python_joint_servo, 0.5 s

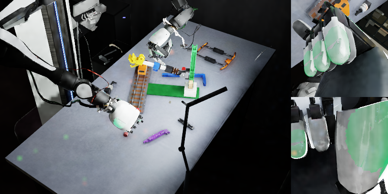R joints -29 -55 70 -27 -6 11, 453 -172 90, -12 85 -51, -94 7 35, 37, tips 34 102 73, 35 41 79, 22 75 8, 38 73 -4, 53 71 -16. L joints 49 -59 89 -91 85 -143, 331 254 37, -24 11 -97, -37 -93 -2, 33, tips 26 -102 79, 26 -43 82, 19 -74 16, 36 -73 4, 52 -73 -7. Camera 999 -866 1044, -40 59 -70, 83 56 0
right.servo_j([-0.498, -0.958, 1.221, -0.469, -0.100, 0.186])
right.gripper.move(0.037)
right.move_thumb(0.034, 0.102, 0.073)
right.move_index(0.035, 0.041, 0.079)
right.move_middle(0.022, 0.075, 0.008)
right.move_ring(0.038, 0.073, -0.004)
right.move_little(0.053, 0.071, -0.016)
left.servo_j([0.862, -1.037, 1.561, -1.586, 1.478, -2.491])
left.gripper.move(0.033)
left.move_thumb(0.026, -0.102, 0.079)
left.move_index(0.026, -0.043, 0.082)
left.move_middle(0.019, -0.074, 0.016)
left.move_ring(0.036, -0.073, 0.004)
left.move_little(0.052, -0.073, -0.007)

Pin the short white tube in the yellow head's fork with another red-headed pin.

right.servo_j([-0.669, -0.977, 1.374, -0.545, 0.344, 0.011])
right.gripper.move(0.034)
right.move_thumb(0.033, 0.103, 0.073)
right.move_index(0.035, 0.040, 0.079)
left.gripper.move(0.030)
